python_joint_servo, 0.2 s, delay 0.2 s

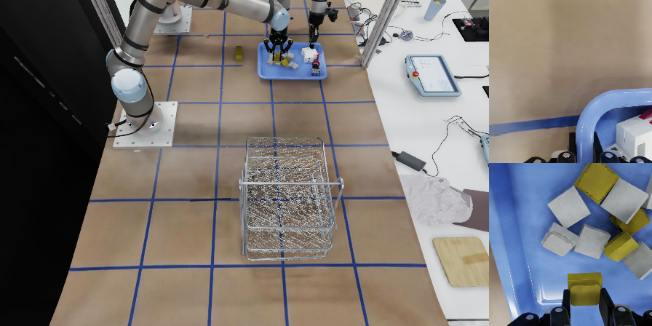R joints 116 -52 81 -112 -105 -61, 581 -29 69, -1 -29 -96, 100 -5 0, 30. L joints -94 -142 -64 -63 75 -3, 775 122 20, -1 -26 -96, -2 -96 26, 16. Camera 430 -1127 988, 0 49 -87, 100 0 -1
right.servo_j([2.016, -0.906, 1.410, -1.956, -1.839, -1.063])
right.gripper.move(0.030)
left.servo_j([-1.642, -2.478, -1.125, -1.093, 1.311, -0.047])
left.gripper.move(0.016)

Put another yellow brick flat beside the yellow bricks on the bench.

right.servo_j([2.212, -1.069, 1.719, -2.021, -1.866, -0.903])
right.gripper.move(0.017)
left.gripper.move(0.000)
